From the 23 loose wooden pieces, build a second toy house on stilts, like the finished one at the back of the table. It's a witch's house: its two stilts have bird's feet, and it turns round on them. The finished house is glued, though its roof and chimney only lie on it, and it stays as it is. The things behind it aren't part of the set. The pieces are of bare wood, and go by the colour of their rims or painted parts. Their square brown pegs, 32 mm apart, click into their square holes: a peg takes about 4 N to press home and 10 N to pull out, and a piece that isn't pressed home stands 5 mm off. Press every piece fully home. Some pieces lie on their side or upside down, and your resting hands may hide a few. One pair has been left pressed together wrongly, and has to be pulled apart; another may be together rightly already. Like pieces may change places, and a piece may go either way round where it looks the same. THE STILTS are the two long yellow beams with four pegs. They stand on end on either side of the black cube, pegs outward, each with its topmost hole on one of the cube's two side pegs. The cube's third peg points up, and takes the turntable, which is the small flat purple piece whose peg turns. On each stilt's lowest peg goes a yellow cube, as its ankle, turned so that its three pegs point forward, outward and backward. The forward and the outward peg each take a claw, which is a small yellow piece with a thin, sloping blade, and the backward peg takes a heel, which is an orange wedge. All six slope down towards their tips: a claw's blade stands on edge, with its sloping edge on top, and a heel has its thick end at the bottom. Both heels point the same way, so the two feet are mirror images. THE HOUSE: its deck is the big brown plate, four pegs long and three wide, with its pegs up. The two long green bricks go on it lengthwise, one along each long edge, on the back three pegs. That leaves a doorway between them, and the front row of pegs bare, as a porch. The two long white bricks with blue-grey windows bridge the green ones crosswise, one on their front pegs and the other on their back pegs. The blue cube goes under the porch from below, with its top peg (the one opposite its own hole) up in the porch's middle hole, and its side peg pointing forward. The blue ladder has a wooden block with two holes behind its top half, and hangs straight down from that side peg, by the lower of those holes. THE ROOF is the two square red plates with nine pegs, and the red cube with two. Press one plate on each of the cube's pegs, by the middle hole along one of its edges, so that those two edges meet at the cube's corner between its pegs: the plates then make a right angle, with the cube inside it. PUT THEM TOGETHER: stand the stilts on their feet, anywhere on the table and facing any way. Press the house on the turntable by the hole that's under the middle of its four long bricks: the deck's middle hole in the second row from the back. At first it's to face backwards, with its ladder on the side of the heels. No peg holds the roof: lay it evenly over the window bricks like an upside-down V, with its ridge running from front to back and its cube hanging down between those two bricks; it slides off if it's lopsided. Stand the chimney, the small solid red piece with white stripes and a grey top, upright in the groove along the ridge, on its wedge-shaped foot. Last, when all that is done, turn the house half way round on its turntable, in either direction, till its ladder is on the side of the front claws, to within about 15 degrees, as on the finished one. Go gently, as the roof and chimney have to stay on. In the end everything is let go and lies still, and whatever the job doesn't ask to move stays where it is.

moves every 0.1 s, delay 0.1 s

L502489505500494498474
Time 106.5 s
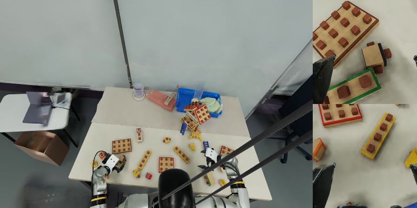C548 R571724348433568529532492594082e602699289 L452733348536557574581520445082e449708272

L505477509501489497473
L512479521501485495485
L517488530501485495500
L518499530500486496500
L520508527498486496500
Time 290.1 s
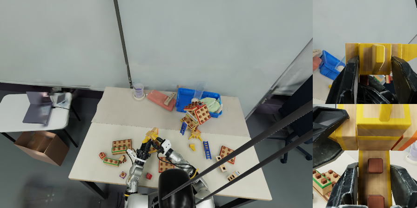C548 R500700367424497565565490575031e567720310 L496691362532459586554433448031e478729281

R497500496500498500490 L500502500
R496500496 L501502500501500499490
R498500497500499500490 L500502500501499499490
R500501500 L499502500502498498490
R502501501500501500490 L498502500502498498490
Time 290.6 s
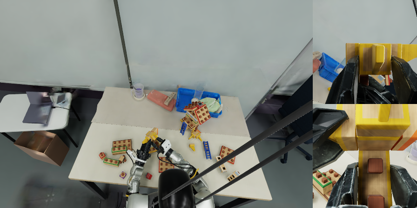C548 R500700367424498564564490576031e567720310 L496691361530457585553434448031e480729281

L498501500
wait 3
R501499501
R502500502 L499500500500500500490
R503500503500502500490 L498500500
R505501505 L498500500
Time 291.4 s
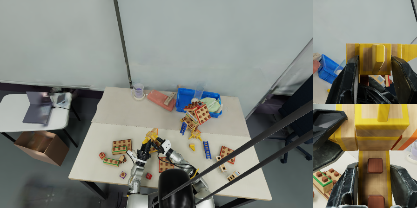C548 R500700367423498564564490576031e567720310 L496691361529456585553434447031e481729280

R505501505 L498500500
R504501505 L498500500
R504500505 L498500500
R504500505 L498500500
R505500505500503499490
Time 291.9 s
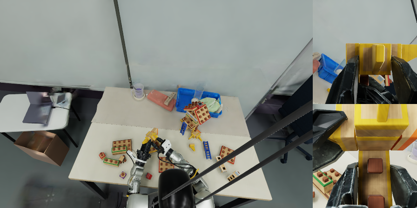C548 R500700367423498564564490577031e567720310 L496692361529456585553434447031e481729280

R505501505500503499490
R504500504
R504500504
R501500502500501499520 L500499500
R499501499500500500520 L501498500
R505501492500499500516 L502498499
R509503483500497499500 L504498499
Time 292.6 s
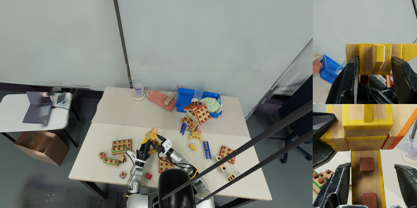C548 R501700368425497566566490574048e568720309 L495692362528456586554433449031e481729280

R519504474499497499500 L505498498
R524504470499497499500 L505497498
R515502474499496500500 L506497498
R514500475499496500500 L499503503
R516503474499496500500 L492510508
